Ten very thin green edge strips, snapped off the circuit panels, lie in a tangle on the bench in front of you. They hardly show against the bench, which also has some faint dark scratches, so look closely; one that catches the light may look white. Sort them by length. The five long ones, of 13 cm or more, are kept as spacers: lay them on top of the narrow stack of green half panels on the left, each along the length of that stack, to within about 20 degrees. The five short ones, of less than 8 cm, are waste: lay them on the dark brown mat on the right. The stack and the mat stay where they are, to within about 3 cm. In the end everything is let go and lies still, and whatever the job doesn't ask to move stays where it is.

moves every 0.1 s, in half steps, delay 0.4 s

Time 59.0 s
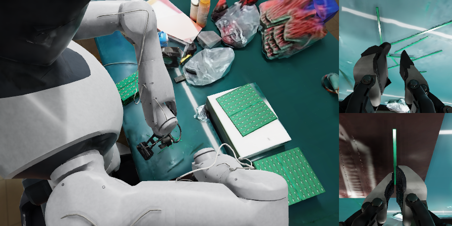C562 R534736297499600501466499594002e540602261 L496732335501600501439500579011e478613387

R501506498 L502506488e504502484
R499506497 L503508486
R499506497 L505508487
R501504498 L503504490
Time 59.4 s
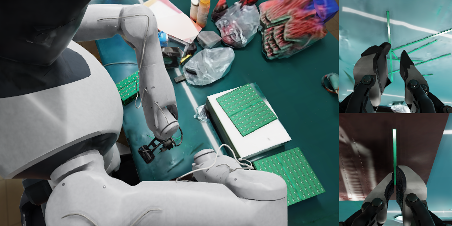C562 R534736296499600501466499594002e540603261 L497733333502600501439500579011e478614385

L498502495
hold
hold
R498502499500500500514 L499506497
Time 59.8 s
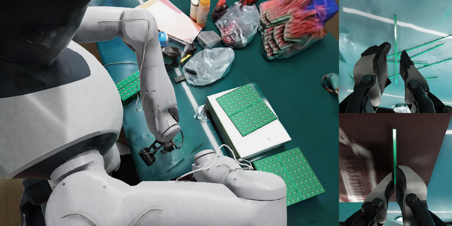C562 R534737296499600501466499594002e540603261 L497734331502600500439501579011e478615383

R500500500500500500510 L496510498
R500500500500500500507 L494512499
L496512498
L498510499
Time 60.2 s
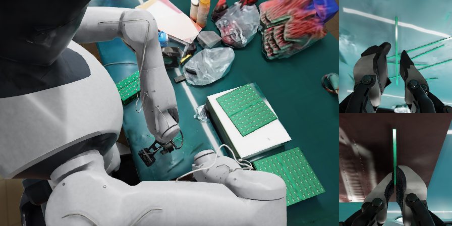C562 R534737296499600501466499594004e540604261 L497735331501600501439500579011e478615382

L501510498
L501510498
L501510498
L501510498
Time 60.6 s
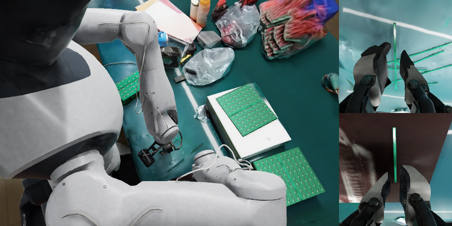C562 R534737296499600501466499594011e540604261 L496737331501600501439500579011e478617382

L501508498
L501504498e494512506
L501504498e496510507
L501504498
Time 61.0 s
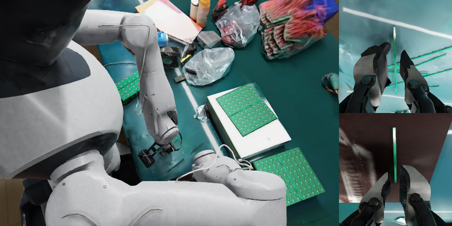C562 R534737296499600501466499594011e540604261 L496739331501600501439500579011e478618381

L502504501
hold
hold
hold
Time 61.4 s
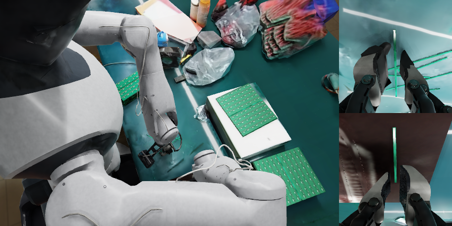C562 R534737296499600501466499594011e540604261 L496740330501600501439500579010e477620382

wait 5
L502502501500498500489
L502502501500498500489
hold
hold
hold
hold
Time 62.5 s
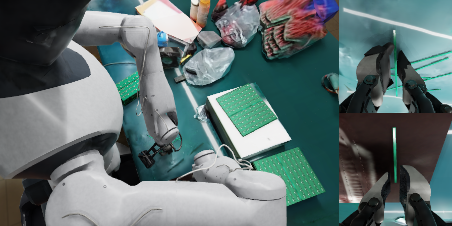C562 R534737296499600501466499594011e540604261 L496740330501600500439501579002e477620382

R500488500 L500492500
R500476500 L500482500
R501462498 L502468501
R501454498 L503462499
R503470499 L503474499
R502488501 L504490497
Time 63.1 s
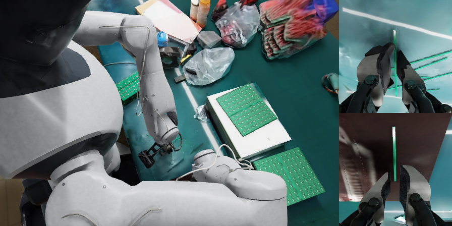C562 R534735296499600501465499594011e540602261 L496739331501600501439500579002e477619382

L503496499
hold
hold
hold
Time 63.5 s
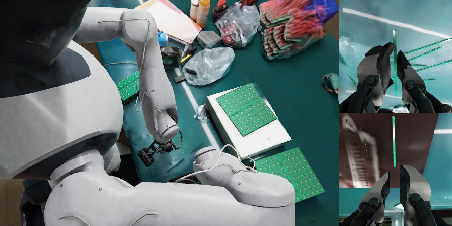C562 R534730296499600501465499594011e540597259 L496734331501600501439500579002e478616384

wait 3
L487490520
L474478538
R494500515500506500500 L468470553
R486500529500510500500 L466468557
R482502540500508500500 L467470560
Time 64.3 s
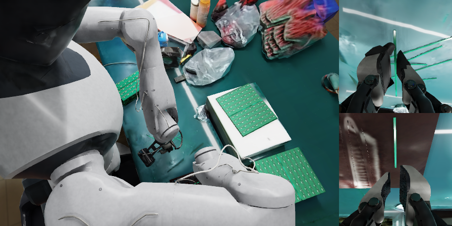C562 R534729296499600501466499594011e540597259 L496733332501600500439500579002e477614386

R488502525 L482482536
R482502536500510500500 L480482537e494464519
R475502553500520500500 L472474546e487454532
R467500568502522501500 L465468563
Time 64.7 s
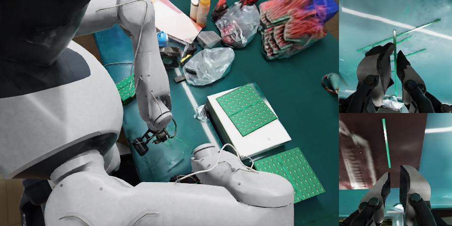C562 R532729300499600500471500596011e540599260 L489727342501600500438500579002e475607395

R477500546502514501500 L478478540
R476502548502514501500 L475480541
R473502558500520500500 L468476549
R465502572502522501500 L463474559
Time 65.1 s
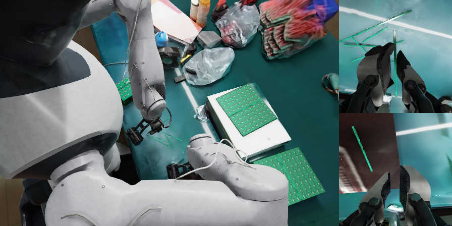C562 R528729309500600500484500599011e540603264 L484722351501600500439500579002e472600402

R475502550502514501500 L476482539
R474502547500514500500 L474488543
R471502557500520500500 L466486552
R464500569502520501500 L460486565
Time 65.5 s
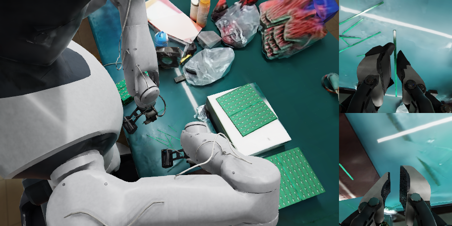C562 R523729320499600500499500600011e540607269 L478717361501600500439500579002e467594409

R476502548502514501500 L474490543
R478502545501514498500 L471496544
R477502549501522498500e486514542 L466498552
R470502559502522501500 L457498565e445486542
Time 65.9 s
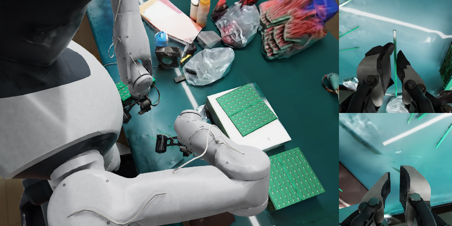C562 R518729330499600500512500599011e538612276 L472714371501600500439501579002e461588416

R482502540500514500500 L471498544e458492531
R481504538500514500500 L470500543
R480506539500522500500 L466500552
R475506546503524499500 L458500564
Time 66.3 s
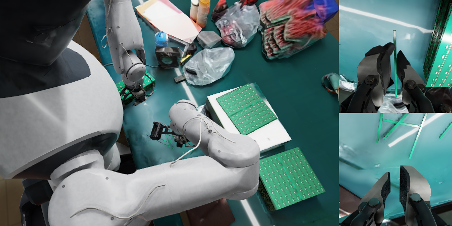C562 R514729339499600500527500596011e536615284 L466714381502600500439501579002e453585422

R484504530503514499500 L472500542
R484506525500514500500 L475506537
R487508527500522500500e486530513 L475510537
R484508530502520501500e487530511 L472512542500500500498
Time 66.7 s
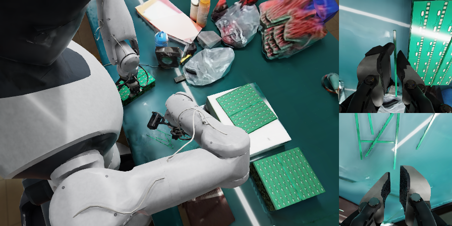C562 R511730347500600500541500591011e533618289 L460714391502600500439501579002e445582427

R486508522501514503500 L483508532e477500512
R489508517500514500500 L487514523
R491508516500516500500 L492518514
R491508513500512500500 L491518511
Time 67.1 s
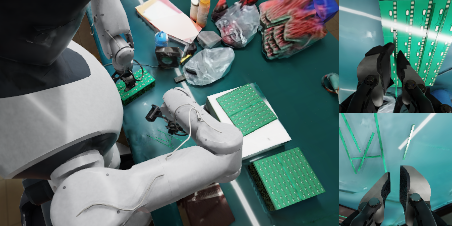C562 R508731351500600501552499585011e531622292 L455715398502600500439501579002e441581429

R493506512500510500500 L492516510
R492504510500510500500 L493514508
R495504509500506500500 L494512506
R496504507500504500500 L498512504
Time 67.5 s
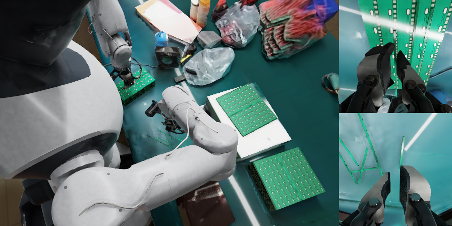C562 R507733354500600501560500580011e529625294 L454718401502600500439501579002e439582430

R495504509 L497514501
R493504508502504501500 L500512500
R495502504 L500506500
hold
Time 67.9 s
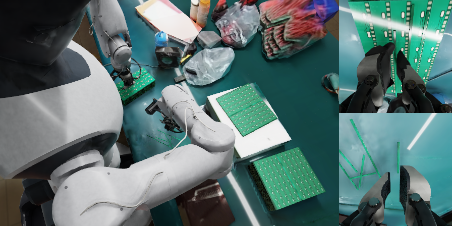C562 R506733355500600500564500577011e528626295 L453720402501600500439501579002e439584430

hold
hold
hold
R499508502 L500502500500502500514
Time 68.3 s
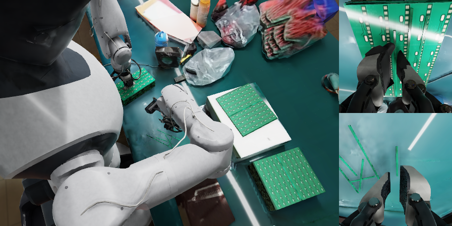C562 R506734356500600501565500576011e527627295 L453721402501600500439501579002e439585430

R501514503500498500500 L500502500500502500509
R501516503 L500500500500500500506
R501516503
R499512502
R500510500
R500510500
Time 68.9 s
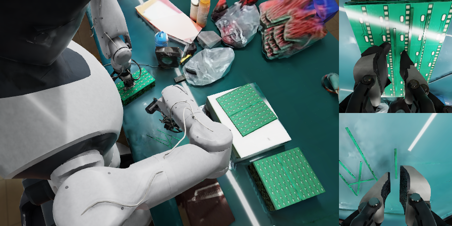C562 R506736357499600501565500576011e527628295 L453721402502600500439501580011e440585430

R500508500
R498506499
R498506499
R500506500
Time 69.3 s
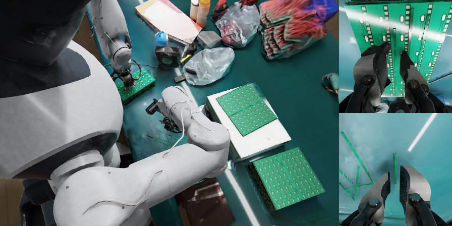C562 R506738357499600501565500576011e526629296 L453721402502600500439501580011e440585430

R500504500
R500504500
hold
hold
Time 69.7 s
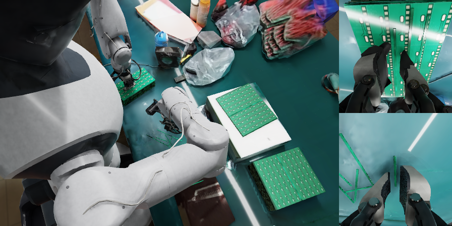C562 R506739357499600501565500576011e526630296 L453721402502600500439501579011e440585430

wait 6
R498502499498498499489
R498502499498498499489
hold
hold
hold
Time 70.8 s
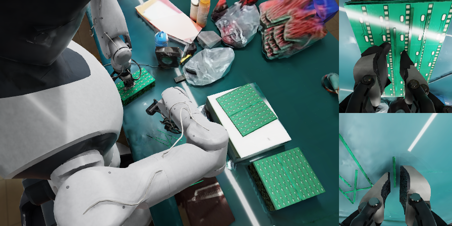C562 R506739357500600501565500576004e525630296 L453721402502600500439501579011e440585430

hold
R500492500 L500488500
R500482500 L500476500
R502468501 L499464502
R505460503 L499456502
R505474503 L500470500
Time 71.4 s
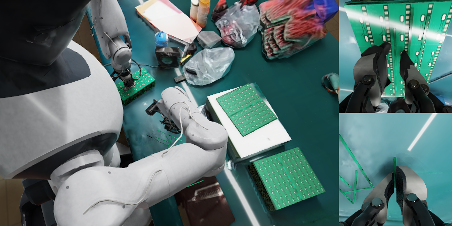C562 R506739357500600500564500577002e525629297 L453721402502600500439501579011e439584430

R505490503 L500490500
R504496502
R504496502
R504498502
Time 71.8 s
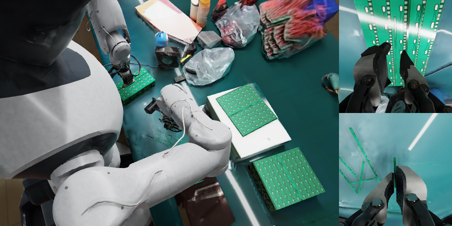C562 R506734357500600500564500577002e527627296 L453714402502600500439501579011e437579430

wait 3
R507490479502498501499 L510502478501506503500
R514480455 L522502455500514500500
R520482435500496500499 L535508437499522497500
R519488428498492499499 L532514433500524500500
R518490426498492499499 L534516430497526501500
R511494456e517496457 L522510460498516499500
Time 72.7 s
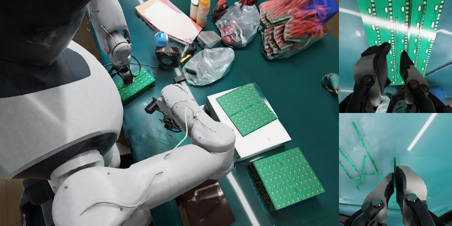C562 R507731353499600501564500577002e530624292 L455714399501600501443500582011e440579428

R512498454500496500499e514500453 L521514461500516500500
R511500440502492501499 L528520449500522500500
R516500422499492502499 L537524433498526499500
R513500448 L524516456500516500500
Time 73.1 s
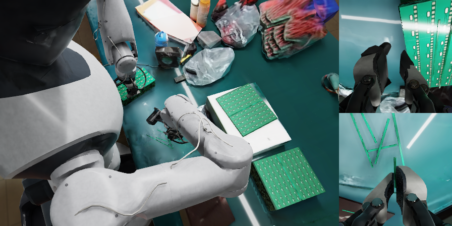C562 R511729340500600500560500580002e535620281 L460716387501600499455501590011e451584423

R513500448498496499499 L521516457501516498500e528528479
R514498437500492500499 L524520452501522498500e534530471
R518500423499492502499e507494426 L529522439498526499500
R513500448e503500445 L522514460498516499500
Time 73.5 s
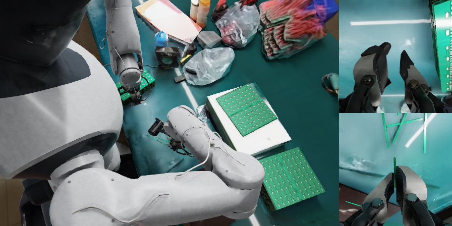C562 R513729329500600501557500582002e538619271 L465720377501600500468500595011e459589418

R508502448499496502499 L520512463498516499500
R510500437500490500499 L522516460500522500500
R516500422498492499499 L528518449498526499500
R511500447 L519512465498518499500
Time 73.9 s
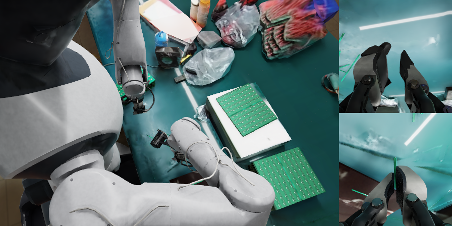C562 R516729318500600501553499585002e539616260 L470723369501600500482500598011e466594411

R510500449499496502499e491496447 L518512467500518500500
R513500439499490502499e487494433 L521518459500524500500
R514502433499494502499 L522518455498526499500
R513506434500494500499 L521518459498528499500
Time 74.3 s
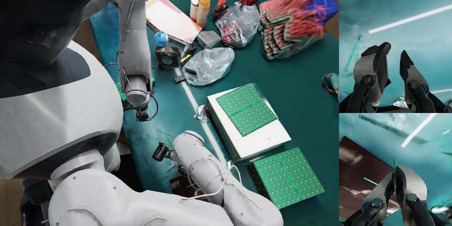C562 R519729306500600501548499588002e539614249 L474726361501600500496501600011e471596403

R512510438498492499499 L521516461500530500500
R507510449497494501499 L516514470500524500500
R505514462499494502499 L514512475501522498500
R506516469500492500499 L511512481501524498500
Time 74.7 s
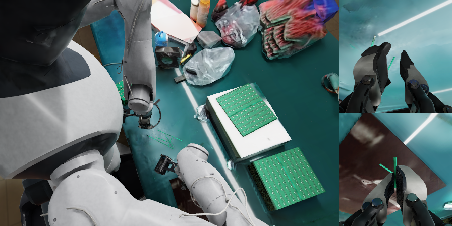C562 R522729295500600502542498591002e536613239 L477729354501600499515501599011e476598395

R505518471497494501499 L509510480498522499500e503514490
R503514479 L508508486500516500500e498518504
R502514485500498500499 L506506485500512500500
R500514488 L506506485498512499500
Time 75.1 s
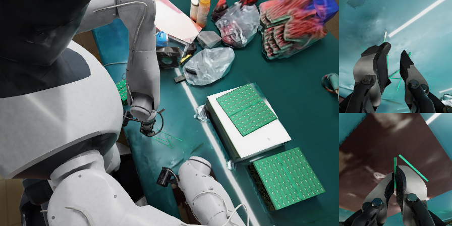C562 R523732287500600501536499593002e534612233 L480732349501600499532500595011e479600388

R498514487499498502499 L505506487498514499500
R499514490 L504506493500512500500
R498512492 L504504493500510500500e497514510
R497512494 L506504494500506500500e495518518
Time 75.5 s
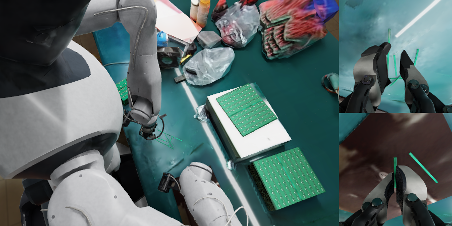C562 R524734284500600501535499594002e534613232 L481733346501600499542500591011e479601386

R498512495 L504504489497502501500
R498508495 L503502490
R497504496 L501502494
L501500494
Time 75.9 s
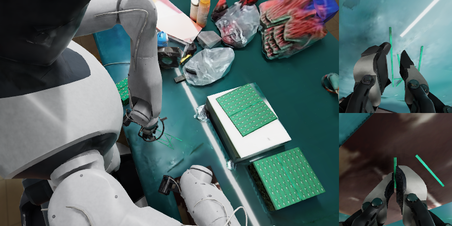C562 R525736282500600501535499594002e534613232 L482734346501600500548500588011e479603385

L503500495
L503500495
L503500495
hold
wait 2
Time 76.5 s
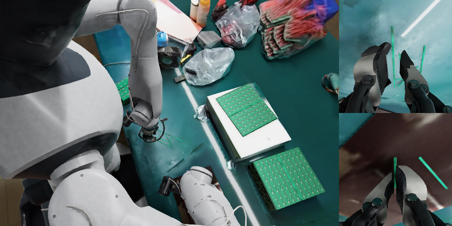C562 R524737282499600501534499594002e534614232 L482735345501600499549500587011e479604386

hold
R500500500500500500514 L498506499
R500500500500500500510 L498514499
R500500500500500500507 L498516499
L499516502500498500500e493524512
L499510502e492522518
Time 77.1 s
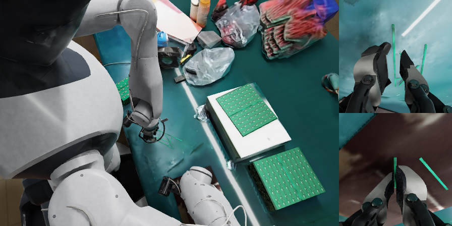C562 R524737282499600501534499594004e534614232 L482735345501600499549501587011e479605386

L499508502
L500508500
L501508503
L501506503
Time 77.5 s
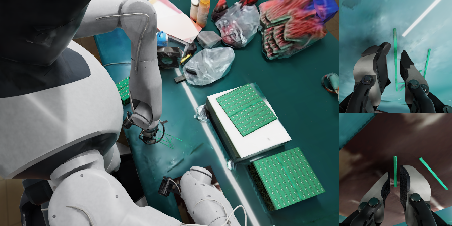C562 R524737282499600501534499594011e534614232 L482738344500600499549501587011e479608387

L501506503e493516512
L499506502e492516514
L499504502
L501504503
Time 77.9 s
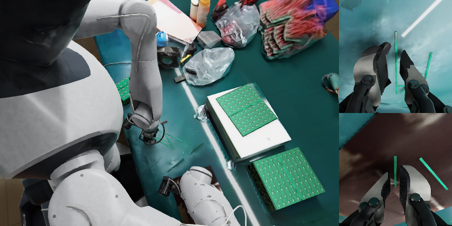C562 R524737282499600501534499594011e534614232 L482739344501600499548501588011e478610388

hold
hold
hold
hold
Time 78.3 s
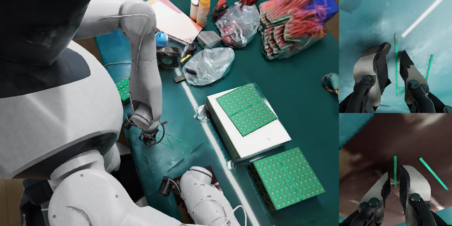C562 R524737282499600501534499594011e534614232 L482740344500600499548501587011e477611389

hold
hold
hold
hold
L501502503501498498489
L501502503501498498489
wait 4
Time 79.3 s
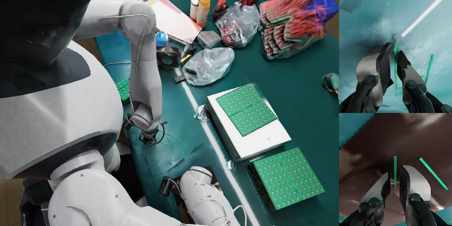C562 R524737282499600501534499594011e534614232 L482740344501600499548501588002e477612389

R500488500 L501492503
R500476500 L501482503
R502460501 L502468501
R502452501 L500462500
R504470502 L500476500
R502490501 L500490500
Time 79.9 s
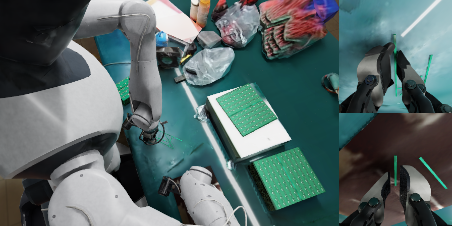C562 R524735282499600501534500594011e534613231 L482739344501600499548501588002e477610390

hold
hold
hold
hold
